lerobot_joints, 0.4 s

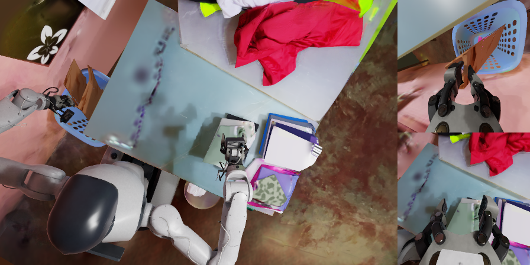R joints -28 23 45 -120 17 -6 40, 421 -395 339, 75 27 -60, 34 -94 -1, 77. L joints -84 -16 120 -106 101 -23 31, 266 407 37, 10 -40 -91, -85 44 -28, 9. Camera 489 -197 1419, -10 -5 -99, 35 -94 2
{"right_j1.pos": -27.5, "right_j2.pos": 23.0, "right_j3.pos": 45.5, "right_j4.pos": -119.9, "right_j5.pos": 17.1, "right_j6.pos": -6.1, "right_j7.pos": 40.0, "right_grip.pos": 64, "left_j1.pos": -83.7, "left_j2.pos": -15.7, "left_j3.pos": 120.1, "left_j4.pos": -106.1, "left_j5.pos": 101.4, "left_j6.pos": -22.8, "left_j7.pos": 30.8, "left_grip.pos": 7}

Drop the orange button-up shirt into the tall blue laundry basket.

{"right_j1.pos": -27.5, "right_j2.pos": 23.0, "right_j3.pos": 45.5, "right_j4.pos": -119.9, "right_j5.pos": 17.1, "right_j6.pos": -6.1, "right_j7.pos": 40.0, "right_grip.pos": 64, "left_j1.pos": -83.5, "left_j2.pos": -15.4, "left_j3.pos": 120.0, "left_j4.pos": -106.0, "left_j5.pos": 101.4, "left_j6.pos": -23.0, "left_j7.pos": 30.6, "left_grip.pos": 0}
